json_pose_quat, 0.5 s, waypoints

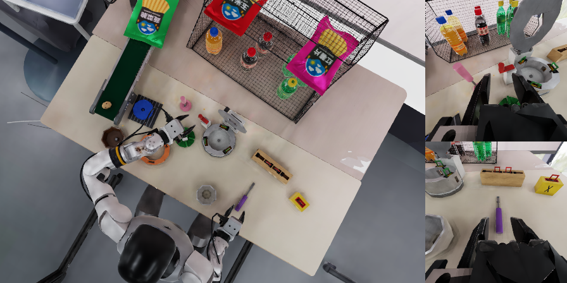R 187 -189 54, 86 -8 -51, -9 -100 0, 37. L 384 111 119, 82 -40 -41, -48 -87 -9, 37. Camera 263 -42 1268, 8 4 -100, 47 -88 0
{"right": {"position": [0.187, -0.189, 0.054], "rotation": [0.022, 0.868, -0.042, 0.495], "gripper": 0.037}, "left": {"position": [0.384, 0.111, 0.119], "rotation": [0.096, 0.807, -0.232, 0.535], "gripper": 0.037}}

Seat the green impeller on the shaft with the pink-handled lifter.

{"right": {"position": [0.186, -0.190, 0.053], "rotation": [0.024, 0.870, -0.045, 0.491], "gripper": 0.038}, "left": {"position": [0.406, 0.160, 0.116], "rotation": [-0.027, 0.829, 0.042, 0.558], "gripper": 0.044}}
